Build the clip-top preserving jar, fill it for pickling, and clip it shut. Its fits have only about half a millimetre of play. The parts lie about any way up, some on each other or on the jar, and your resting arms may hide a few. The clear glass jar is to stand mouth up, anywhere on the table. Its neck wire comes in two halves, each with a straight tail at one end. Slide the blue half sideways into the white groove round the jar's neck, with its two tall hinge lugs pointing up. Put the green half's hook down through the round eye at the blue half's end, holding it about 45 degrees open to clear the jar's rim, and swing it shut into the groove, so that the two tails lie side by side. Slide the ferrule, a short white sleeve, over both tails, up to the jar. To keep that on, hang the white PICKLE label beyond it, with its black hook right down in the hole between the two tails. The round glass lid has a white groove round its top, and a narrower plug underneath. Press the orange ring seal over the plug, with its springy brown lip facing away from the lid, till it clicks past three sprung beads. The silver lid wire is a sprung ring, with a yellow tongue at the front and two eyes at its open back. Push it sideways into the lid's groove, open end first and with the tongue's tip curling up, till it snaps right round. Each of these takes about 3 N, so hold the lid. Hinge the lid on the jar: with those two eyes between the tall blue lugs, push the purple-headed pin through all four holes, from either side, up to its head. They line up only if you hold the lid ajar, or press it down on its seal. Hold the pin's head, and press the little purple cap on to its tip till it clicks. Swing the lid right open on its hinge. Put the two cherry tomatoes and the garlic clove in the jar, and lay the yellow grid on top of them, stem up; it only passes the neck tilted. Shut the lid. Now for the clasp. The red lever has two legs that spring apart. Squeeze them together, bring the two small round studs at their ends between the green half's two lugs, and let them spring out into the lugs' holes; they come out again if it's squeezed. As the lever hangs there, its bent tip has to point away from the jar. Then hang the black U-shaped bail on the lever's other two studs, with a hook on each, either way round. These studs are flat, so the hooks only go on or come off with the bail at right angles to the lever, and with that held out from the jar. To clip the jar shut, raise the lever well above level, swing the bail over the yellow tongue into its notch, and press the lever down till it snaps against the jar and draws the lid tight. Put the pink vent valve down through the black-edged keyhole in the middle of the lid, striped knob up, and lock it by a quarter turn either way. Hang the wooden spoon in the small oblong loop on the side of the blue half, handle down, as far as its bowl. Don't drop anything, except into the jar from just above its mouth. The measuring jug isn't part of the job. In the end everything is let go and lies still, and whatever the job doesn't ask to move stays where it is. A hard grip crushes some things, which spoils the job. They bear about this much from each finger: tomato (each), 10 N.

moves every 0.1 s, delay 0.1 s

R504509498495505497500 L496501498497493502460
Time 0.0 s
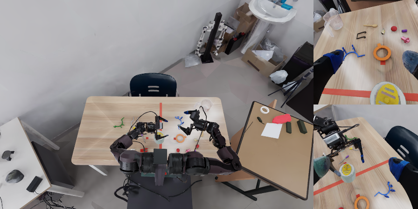C559 R539751370416529546546495588090e599735293 L524790370593533512504524403091e444760321

R507517496491510494500 L493502497494486504460
R507523492489511492500 L492503493492484503460
R507524491489511491500e503483491 L491505491491484504463e485496486
R507524491488511492500e501494491 L491505491491484504475e485495488
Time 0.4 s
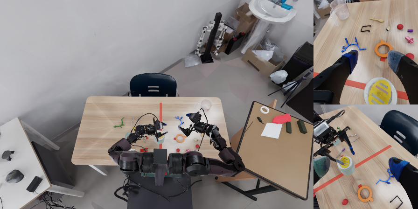C559 R543759369428543555561501579090e601731291 L521791370587539530526516405032e441761316

R507523491488511492500 L490505490492486505490
R506522492489512493500 L490504492492485504500
R506520493490512494500 L491504491491484504500
R506521493489512494500 L492504491491484504500
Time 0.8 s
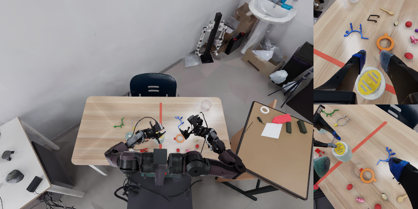C559 R547769366445560558575505566090e601729289 L517793368575549544546508412022e437761311

R506521493489512494500 L493503491492485504500
R506522492489511493500 L493503492492485504500
R506521492489511492500 L493502492492484503500
R506520493489510492500e497518506 L494501492492484503500
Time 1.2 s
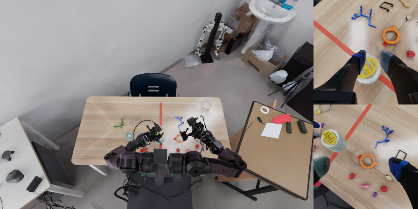C559 R551779363463575555587507549090e601729291 L512795366559559554566503425022e438762307

R505518496490511493500e493533502 L495501491492485503500
R503516500492512495500 L495500492492485503500
R502515498493510495500 L496501493493486502500
R501509500496507497500 L500499495496492501500
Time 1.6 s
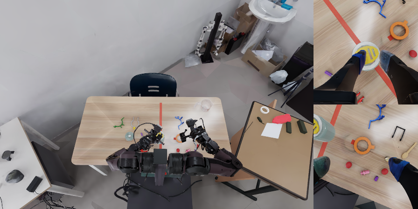C559 R555787360480586547594503534090e599736293 L508796364543568560582499442022e440764305

R502508501496506498500 L500500495496494501500
R503508501496506497500 L498500496496493501500
R502508500497505497500 L499499497497493501500
R501506500497504498500 L500499497498494501500e512508493
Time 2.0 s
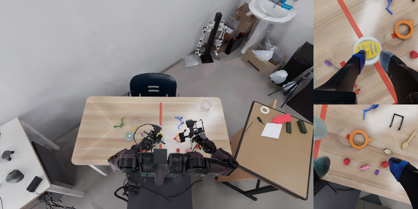C559 R556791359488589543596501526090e597741295 L507796363534572560587499451022e443766304

R501506500497504498500 L501499497498496501500e513509490
R500502503 L502499497498497499500
R499500503 L500500496497494500500
R500499503 L496500496495490502500
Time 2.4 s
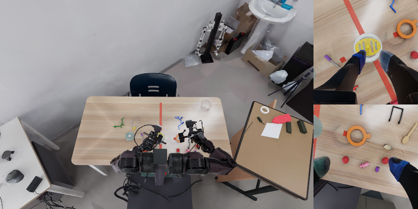C559 R557793359491591540597500523090e596743296 L506797362529575560590499457022e447769302

R500499502 L497499496495490502500e520510491
R499499502e497506498 L501498498498495500500e516508490
R499498502e497506498 L504499497499498498500
L502500497
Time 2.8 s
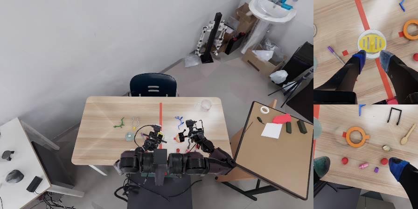C559 R557792360491591541597500522090e596744296 L505797361522578559594500466022e450770301

L501498499
L501498500
L501499500
hold
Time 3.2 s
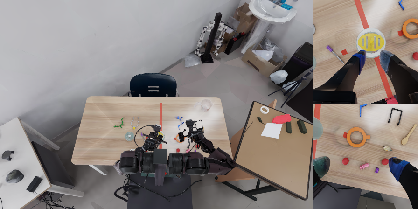C559 R557792360491591541597500522090e596745296 L505797361522577559594500465022e450771300

hold
hold
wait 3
L502506504
L503512508501499501500
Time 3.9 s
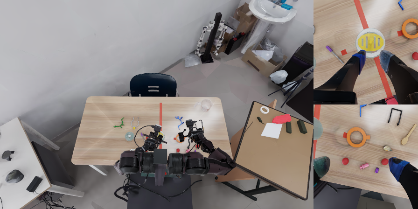C559 R557792360491591541597500522090e596745296 L506797361523577559594499465022e451771300

L502511507e513505492
L502509507501499501500e515505490
L502510506
L502511505501499501500
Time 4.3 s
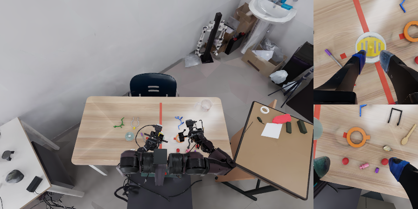C559 R557792360491591541597500522090e596745296 L507801364522577560594500466022e455772298

L502508505
L501508505e509502495
L501507505e510503495
L500505503
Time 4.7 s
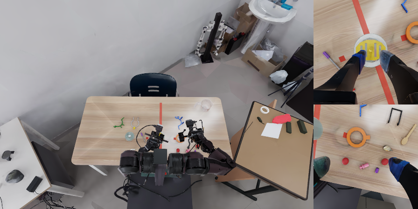C559 R557792360491591541597500522090e596745296 L507803366521576561594502466022e457773297

L501505503
L501506505
L500505504
L500502502
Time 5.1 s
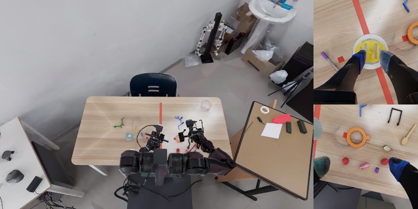C559 R557792360491591541597500522090e596745296 L508806366520577561594502466022e459773297

L500500502
L500500502501499500479
L499500502501499500479
L499501501500500500491
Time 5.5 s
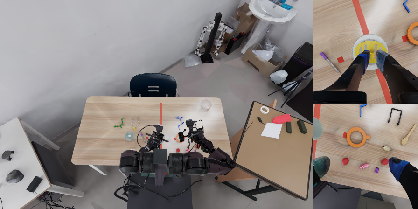C559 R557792360491591541597500522090e596745296 L508805366521576561594501466006e459773297

L499501501500500500495
L499500501500499500495
L499500501500500500495
hold
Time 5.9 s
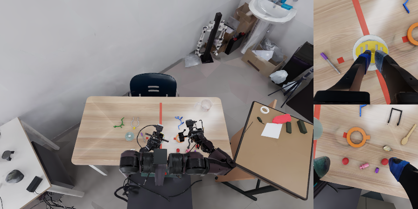C559 R557792360491591541597500522090e596745296 L508805367521576561594501467006e459773298

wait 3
L498486502
L495472505
L487472517502503500495
L479483526502506500495
L476492525501505501495
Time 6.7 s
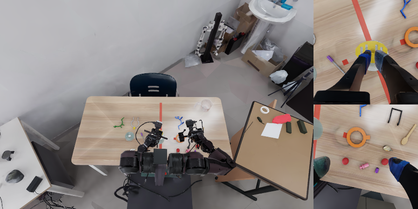C559 R557792360491591541597500522090e596745296 L504798371525576560592500462006e457772302

L474499525500504501495
L474504526500505501495
L474506526501504501495
L479516521501503501495
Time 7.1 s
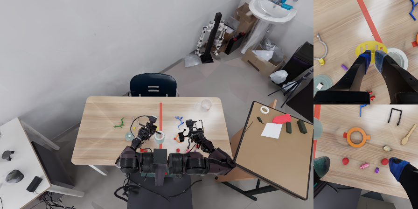C559 R557792360491591541597500522090e595745296 L495799381529577557589500455006e452770306

Re497505497 L483526516
Re497506496 L485530511499501501495
L491517506
L494513505
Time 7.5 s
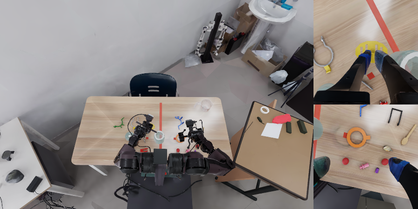C559 R556792360491591541597500522090e595746296 L490808385529577556588501453006e450769308

L496514505500501500495
L495518503
L497514503500501500495
L499511503
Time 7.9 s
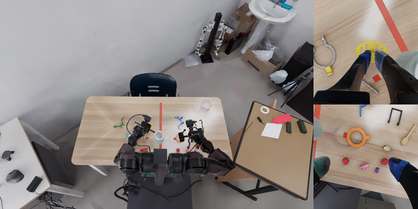C559 R557792360491591541597500522090e595746296 L488814387530577556588501453006e450769309

L500509502
L501507502
L501507501500502500495
L501507502
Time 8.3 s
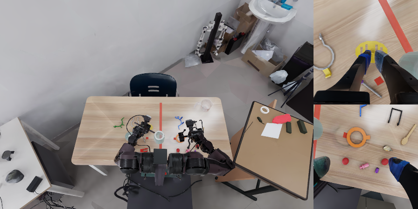C559 R557792360491591541597500522090e595747295 L487817388531577556588500452006e451769310

Re497505497 L499507502
Re497506497 L500504501
L501502500
L502500500
